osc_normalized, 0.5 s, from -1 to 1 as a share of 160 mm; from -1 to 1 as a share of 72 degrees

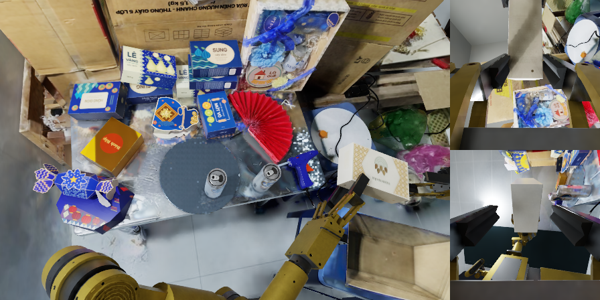R 477 -339 238, 17 97 17, 4 16 -99, 78. L 479 -176 262, 66 -74 -12, 2 18 -98, 47. Camera 353 207 850, 36 -15 -92, -11 -99 12

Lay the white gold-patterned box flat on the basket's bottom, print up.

[0.035, 0.276, 0.042, 0.004, -0.004, -0.001, -0.31, 0.000, 0.000, 0.000, 0.000, 0.000, 0.000, 0.21]
